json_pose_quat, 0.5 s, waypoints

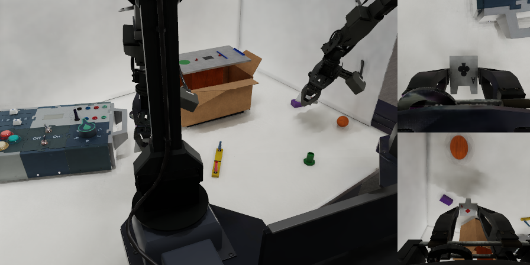R 342 -252 83, 30 14 -94, -61 79 -8, 43. L 274 264 107, 4 8 -100, 95 -32 1, 43. Camera -395 415 586, 76 -33 -56, -39 -92 0
{"right": {"position": [0.342, -0.252, 0.083], "rotation": [0.168, -0.322, 0.931, 0.015], "gripper": 0.043}, "left": {"position": [0.274, 0.264, 0.107], "rotation": [0.021, -0.812, -0.582, -0.037], "gripper": 0.043}}

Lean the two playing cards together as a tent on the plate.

{"right": {"position": [0.364, -0.200, 0.148], "rotation": [0.222, -0.573, 0.789, 0.000], "gripper": 0.033}, "left": {"position": [0.381, 0.137, 0.216], "rotation": [-0.135, -0.751, -0.636, 0.116], "gripper": 0.032}}
